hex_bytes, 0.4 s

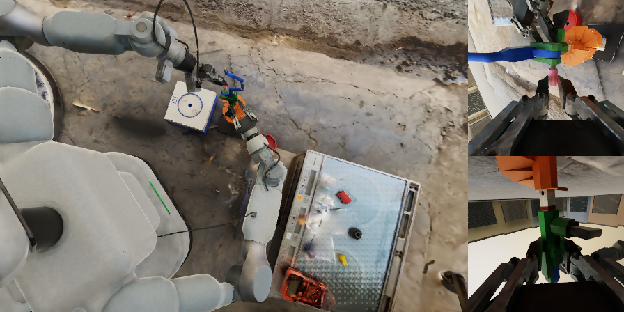R -8 896 298, -47 -1 88, -88 0 -47, 27. L -38 860 343, 68 72 -14, -70 69 17, 13. Camera 1253, 0 99 11, 100 0 0

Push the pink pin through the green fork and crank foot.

8017D88367F5801808FFF82C8048107F08027FFFFF
